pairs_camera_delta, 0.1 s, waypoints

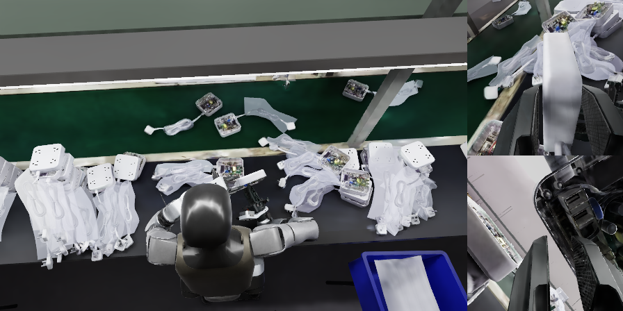R 48 118 1039, -46 -89 -1, 62 -32 -71, 16. L 18 91 941, 88 -27 40, 38 89 -23, 27. Camera 1075, -1 -50 -87

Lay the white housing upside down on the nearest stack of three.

R: rotation rx=-0.1 ry=-0.1 rz=+0.0 grip=-2 | L: rotation rx=+0.0 ry=-0.1 rz=-0.2 grip=-19
